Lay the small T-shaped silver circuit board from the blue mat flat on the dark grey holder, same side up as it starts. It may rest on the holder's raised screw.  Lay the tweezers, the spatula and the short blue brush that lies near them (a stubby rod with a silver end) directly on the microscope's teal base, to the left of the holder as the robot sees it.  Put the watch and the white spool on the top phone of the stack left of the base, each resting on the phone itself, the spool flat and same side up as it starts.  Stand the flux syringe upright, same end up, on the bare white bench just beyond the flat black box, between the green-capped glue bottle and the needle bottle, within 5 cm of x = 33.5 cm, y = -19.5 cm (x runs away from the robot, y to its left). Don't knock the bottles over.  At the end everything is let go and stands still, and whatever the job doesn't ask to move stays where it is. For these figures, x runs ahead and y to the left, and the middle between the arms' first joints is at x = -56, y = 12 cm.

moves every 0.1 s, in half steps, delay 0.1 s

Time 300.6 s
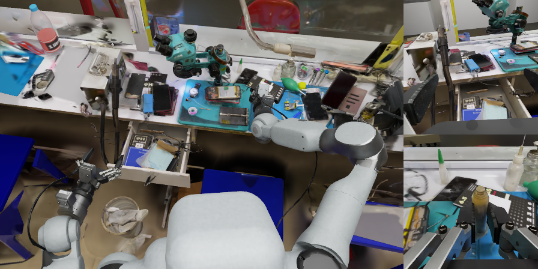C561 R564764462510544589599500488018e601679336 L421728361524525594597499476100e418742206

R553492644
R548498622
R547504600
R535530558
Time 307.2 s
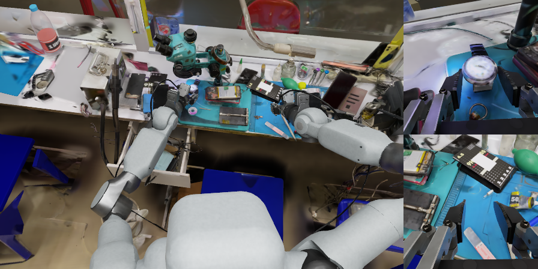C561 R574755426490571570599500515038e627656307 L489775461533548581593499463044e428739314

L502490502
L500492502
L500494500
L500496500
hold
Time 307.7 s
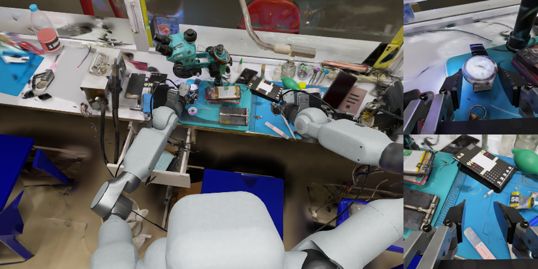C561 R574755426490571570599500515038e627656307 L489774461533547582593499463044e427739314

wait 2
L476498499500494500490
L454496496500488500490
L416494492500478500490
L391494489502470500490
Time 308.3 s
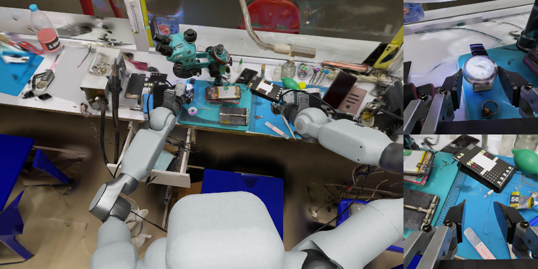C561 R574755426490571570599500515038e627656307 L479773460525548584596499472044e425741311

L379498488502466500490
L383502486500468500490e469510469
L417516488500478500490e471502481
L448526492500488502490
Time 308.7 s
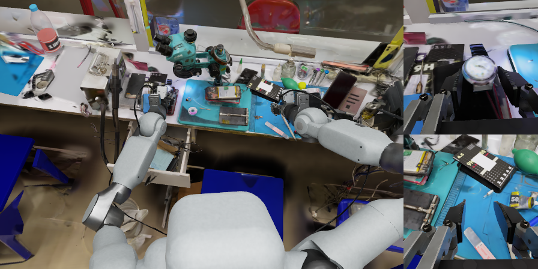C561 R574755426490571570599500515038e627656307 L454773459505546588600499495044e421744306

L486536493
L494534496
L496524498
L500516498
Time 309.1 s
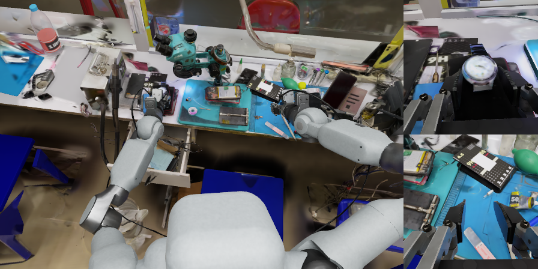C561 R574755426490571570599500515038e627656307 L452777458504547588600499496044e419744304

L502510500
L502510500
L500506500
hold
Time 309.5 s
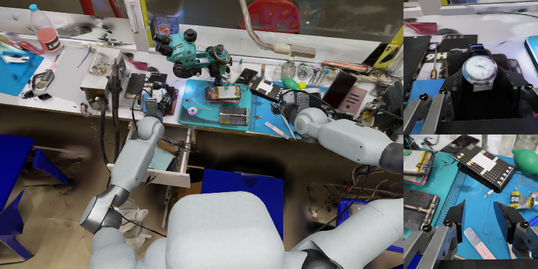C561 R574755426490571570599500515038e627656307 L453778458504547588600499496044e420744304

hold
hold
L500500500500500500514
L500500500500500500513
L500500500500500500512
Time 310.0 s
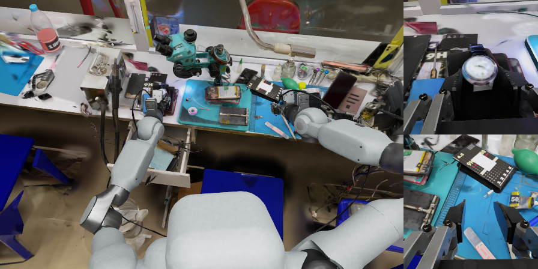C561 R574755426490571570599500515038e627656307 L453778458504547588600500496052e420744304

hold
hold
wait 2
L501482486496502500500
L503462472492506500500
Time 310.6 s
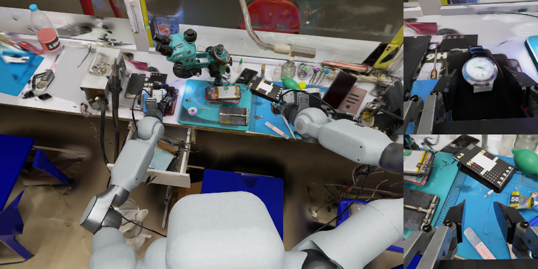C561 R574755426490571570599500515038e627656307 L453779456504550587600500495056e419744304

L528444457488508501500
L553446443482510501500
L597466435480514501500e467462522
L617484434480514501500e452430544
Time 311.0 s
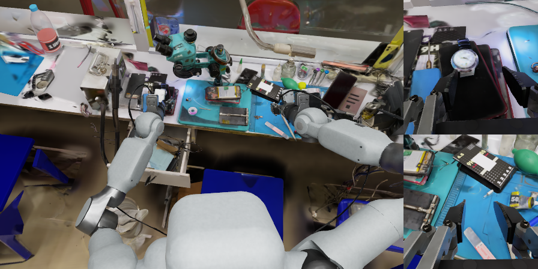C561 R574755426490571570599500515038e627656307 L462772445509561578599497490056e415741305

L621502434480516507500
L619508436480516507500
L592512452484512507500e502452544
L567506469490510506500e506464534
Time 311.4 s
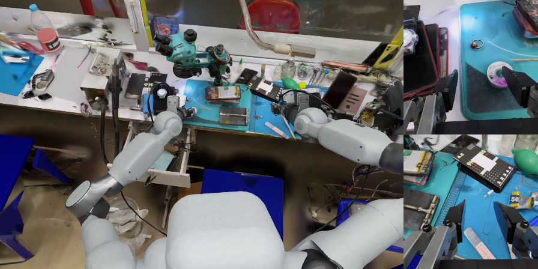C561 R574755426490571570599500515038e627656307 L484775433514573567598499482056e412731313

L531502484496506502500
L512498495
hold
L502496498
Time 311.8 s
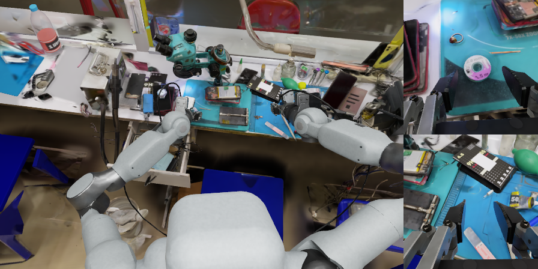C561 R574755426490571570599500515038e627656307 L488776431514574565598499479056e412727316

L502496498
L504496498
L504498500
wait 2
L500502504
L500506510
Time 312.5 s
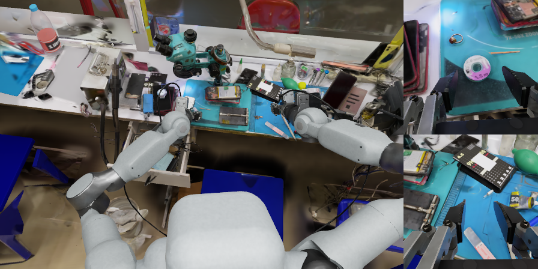C561 R574755426490571570599500515038e627656307 L488776431515574565598499479056e412727317

L499510512e495472518
L495514512e491462522
L487514515
L489514515
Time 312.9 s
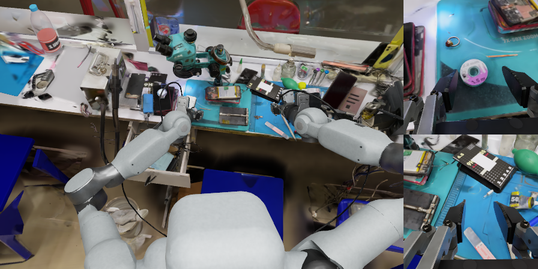C561 R574755426490571570599500515038e627656307 L489777432516574566598499478056e411723319

L490516510e499472516
L494516508500498502500e497466518
L488516509
L490518506
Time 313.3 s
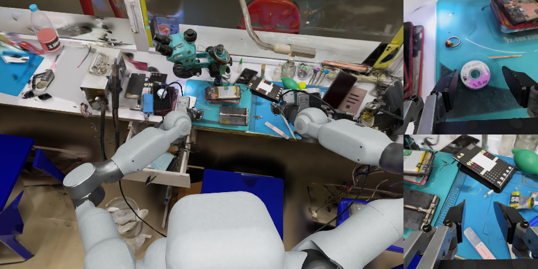C561 R574755426490571570599500515038e627656307 L489779434515574566598500479056e410718322

L492518504e498478510
L494516502e497470514
L488516505
L488518505
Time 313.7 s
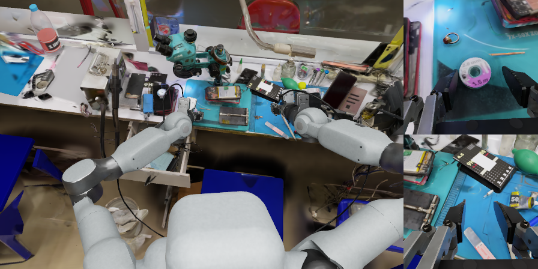C561 R574755426490571570599500515038e627656307 L489781434515574566598499479056e410715323

L490514502
L494516502e500482508
L494518502e500480510
L500500500500500500500
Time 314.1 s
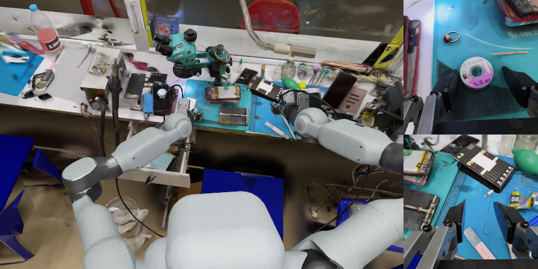C561 R574755426490571570599500515038e627656307 L489782435515573567598499479056e410713324

L500500500
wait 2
L498500500
L498498500
L498498500500500500460
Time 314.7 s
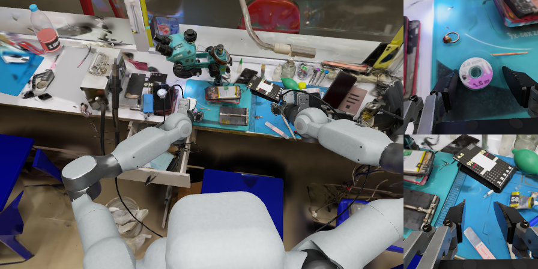C561 R574755426490571570599500515038e627656307 L489782435515573566598499479056e410712324

L498498500500500500460
L500498500500500500460
L502500500500500500460
L502500500500500500460
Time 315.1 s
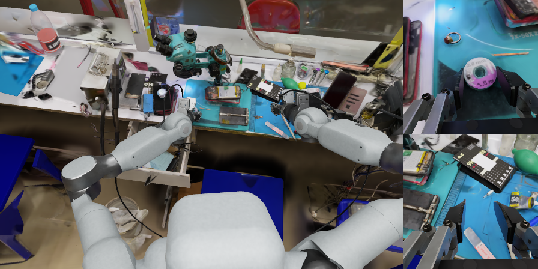C561 R574755426490571570599500515038e627656307 L489782435515573566598499479040e410712325

L502500500500500500460
L502472500
L502444500
L502450504e490470506
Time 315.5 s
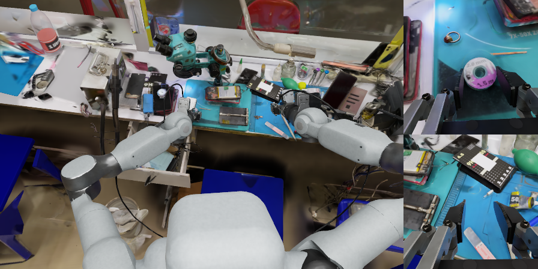C561 R574755426490571570599500515038e627656307 L489778434514574566598499479040e410710325

L500476506e494480504
hold
hold
hold
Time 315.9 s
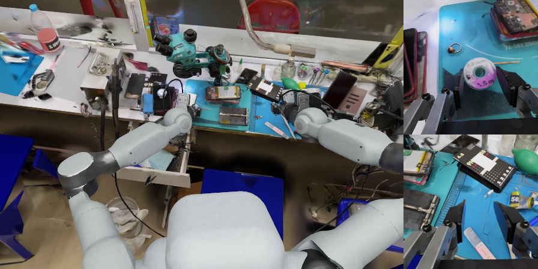C561 R574755426490571570599500515038e627656307 L489775435515573566598499479040e408707325

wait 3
L478496505
L456494510500496500490
L415490520500490502490
L395490525498488502490
L377492534498486500490
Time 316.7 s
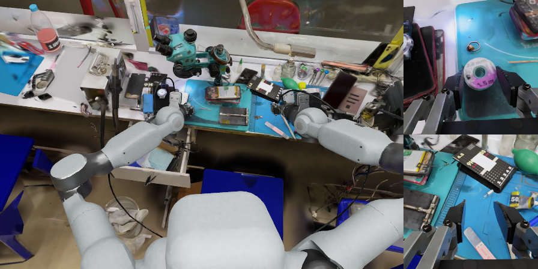C561 R574755426490571570599500515038e627656307 L476774437511574566599500483040e403705323

L374498536500486500490e463474480
L401514527500490502490e475480487
L435530517500494502490
L472534505
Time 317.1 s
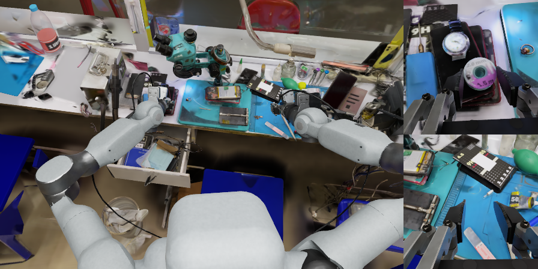C561 R574755426490571570599500515038e627656307 L458775443508574567599499489040e398702320

L482530501
L492518500
L494508502e504492506
L496504502e502492506
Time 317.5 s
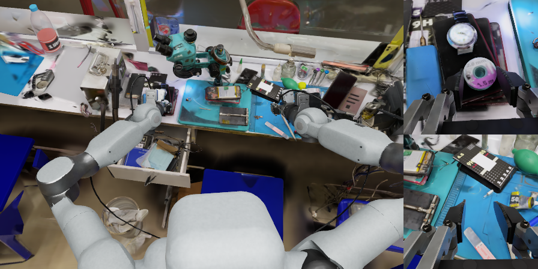C561 R574755426490571570599500515038e627656307 L457779442508574567599499489040e398703319

L494502504
L494502504
L496502504
L498500502
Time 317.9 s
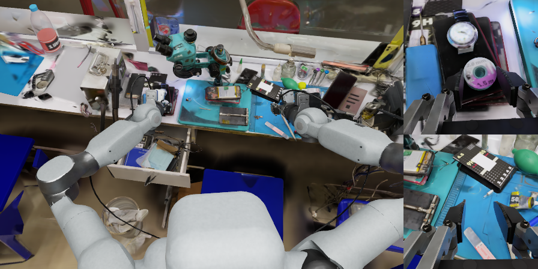C561 R574755426490571570599500515038e627656307 L456779443507574567599500490040e398702320

hold
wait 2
R492512502496482498500 L498500500500500500514
R486526503490462498500 L500500500500500500514
R494536506488452495500 L498482494500500500512
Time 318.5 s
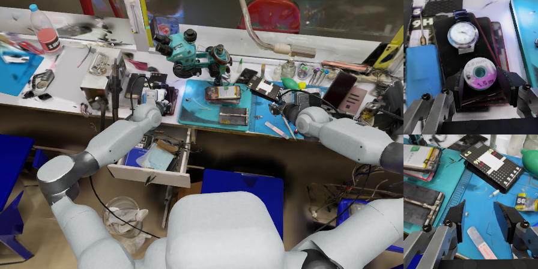C561 R571757426482572567597501525038e627656308 L456779443507574567599500490045e398702319

R496540508488448493500 L497462488
R494542508488446491500 L492436462506504500505
R498544510489446488500 L493424440508506498500e437460449
R497542514491446488500 L480432411508506498508e424462428
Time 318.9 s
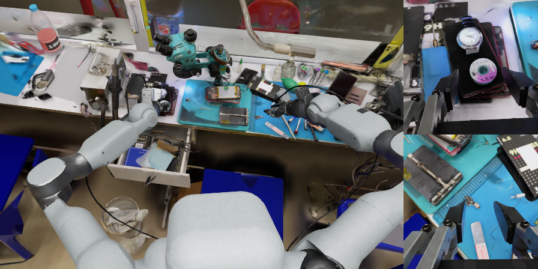C561 R566766425459579545575501567038e619657318 L451770436507572569600500490056e390698313

R497544514491446486500 L479440393508508500506
R495544514493444486500 L479454389508508500509
R495542514495444484500 L483454397508508498507
R499540514497452484500 L490466418504506498507
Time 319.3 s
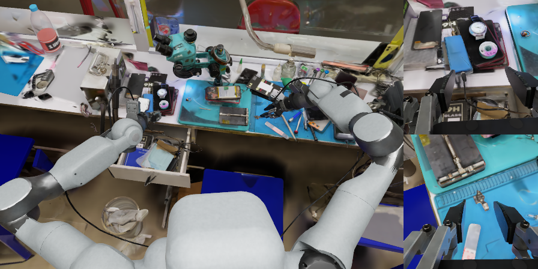C561 R563774425452585520540501592038e605664332 L444759417509568572599500487065e377692297

R497534514497456488500 L497474440502506500500
R503520512500476492500 L507484470
R505508514 L508492490
R502498506 L510496496
